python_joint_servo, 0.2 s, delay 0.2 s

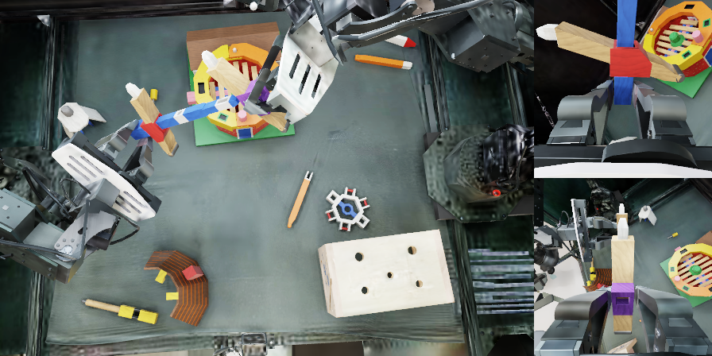R joints -8 -4 -23 9 77 23, 19 -24 422, -6 63 -77, 87 -35 -36, 22. L joints -31 -7 19 58 99 120, 28 149 295, 86 -20 -48, -50 -54 -67, 18. Camera -191 -26 901, 23 -2 -97, -5 -100 0
right.servo_j([-0.139, -0.076, -0.396, 0.152, 1.345, 0.400])
right.gripper.move(0.022)
left.servo_j([-0.537, -0.119, 0.332, 1.006, 1.731, 2.103])
left.gripper.move(0.018)

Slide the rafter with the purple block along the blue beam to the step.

right.servo_j([-0.141, -0.067, -0.391, 0.161, 1.324, 0.399])
right.gripper.move(0.000)
left.gripper.move(0.000)
